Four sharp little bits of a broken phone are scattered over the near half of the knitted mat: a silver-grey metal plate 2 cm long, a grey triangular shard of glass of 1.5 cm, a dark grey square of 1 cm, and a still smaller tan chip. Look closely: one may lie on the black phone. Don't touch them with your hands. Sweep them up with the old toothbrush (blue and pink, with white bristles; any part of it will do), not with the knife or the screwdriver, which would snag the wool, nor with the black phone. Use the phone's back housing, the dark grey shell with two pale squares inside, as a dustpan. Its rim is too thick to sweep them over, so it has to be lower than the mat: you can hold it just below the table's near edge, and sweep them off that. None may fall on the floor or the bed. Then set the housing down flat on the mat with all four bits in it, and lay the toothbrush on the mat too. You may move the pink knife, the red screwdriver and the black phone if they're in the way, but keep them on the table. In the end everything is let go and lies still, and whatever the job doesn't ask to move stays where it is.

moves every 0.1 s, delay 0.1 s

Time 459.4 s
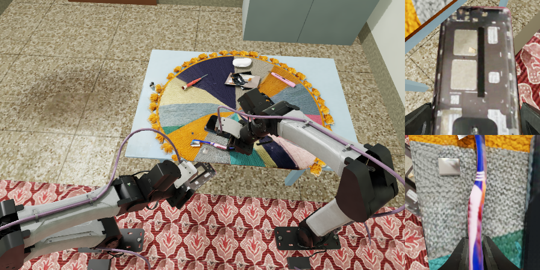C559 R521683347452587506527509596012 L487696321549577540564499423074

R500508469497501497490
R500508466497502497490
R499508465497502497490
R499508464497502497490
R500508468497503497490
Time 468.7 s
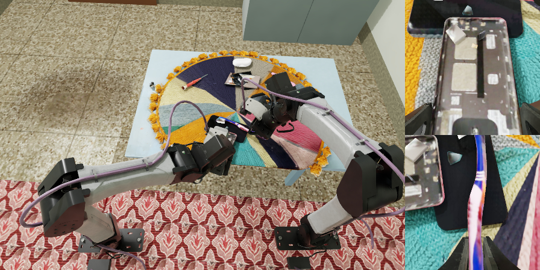C559 R541679362461590518555508583011 L511680340530576558592493462074

L480520488493500511490
L481520488493500511490
L482519488493500510490
L484517489493500509490
L487514490494500508490
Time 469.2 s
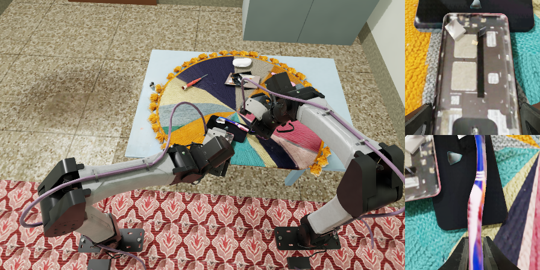C559 R541679362461590518555508583011 L509682340526578557593496462074

L490511491494500506490
L493509493496501504490
L497506495497501502490
L502501498
L507494503502501497490
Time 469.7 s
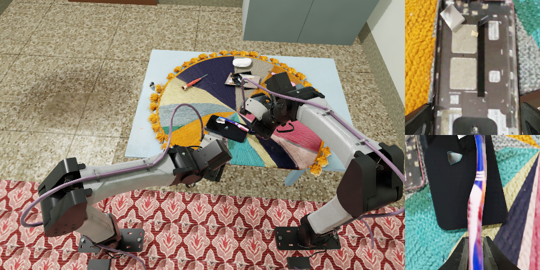C559 R541679362461590518555508583011 L505686337520583552593500463074

L507494503502501497490
L507494503502501497490
L507494503502501497490
L507494503502501497490
L507494503502501497490
L507494503502501497490
L506494503502501498490
L506494502
L505495502
L504495502
L502495502
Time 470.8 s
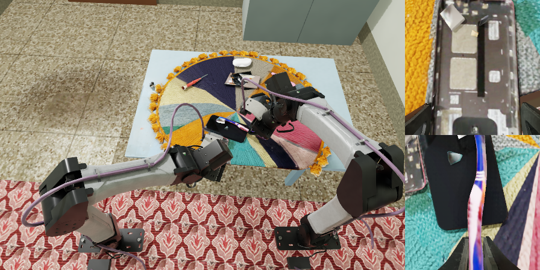C559 R541679362461590518555508583011 L505686337521583552593500462074

L502495502
L502495503
L501495503
L501496502
L501496502
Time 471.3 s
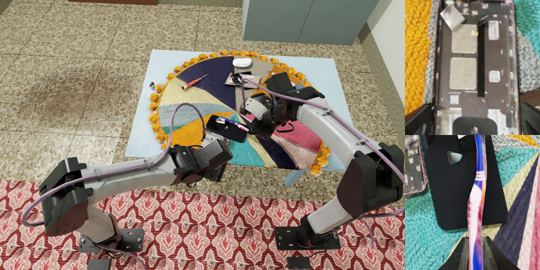C559 R541679362461590518555508583011 L506686337521583551592500462074

L501496502
R500508499 L501496503
R499516498501500502490 L501496502
R498516495 L501496502
R496512491 L501497502
R494509483 L501497502
R492508476497501499490 L500497502
R487508468497501499490 L500497502
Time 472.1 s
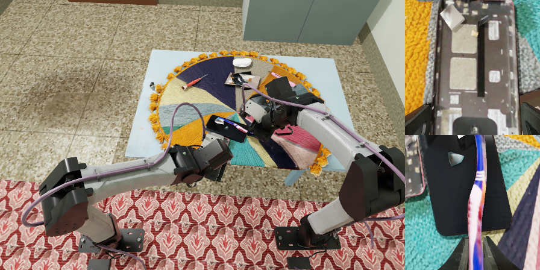C559 R539681360458589520554507584011 L506686337522583551592500462074

R486508465497502499490 L500498502
R488507467497503498490 L500498501
R489507471498504498490
R495495479498504498490
R500484485499503498490
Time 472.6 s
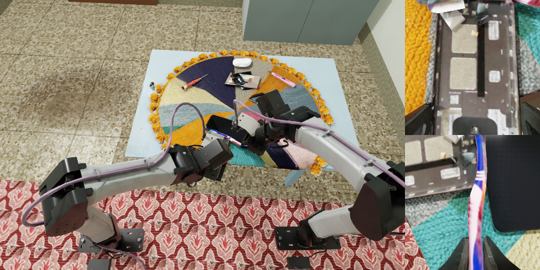C559 R533681348457589518552508585011 L506685337521583552593500462074

R522486486502495498490
R541489486507487498490
R556498483509481498490
R559507478509476498490
R543514477505477498490
